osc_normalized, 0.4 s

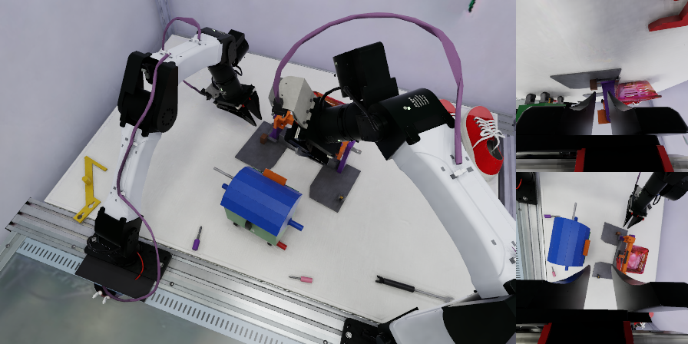R 250 -17 276, 19 70 -69, 96 1 28, 44. L 446 151 56, -1 -36 -93, 96 -25 9, 24. Camera -153 -67 800, 50 17 -85, 33 -94 1

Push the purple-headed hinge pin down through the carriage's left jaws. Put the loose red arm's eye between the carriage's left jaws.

[-0.175, 0.198, -0.081, -0.239, -0.116, 0.349, 0.01, 0.080, 0.069, -0.027, 0.083, -0.276, -0.310, -0.32]
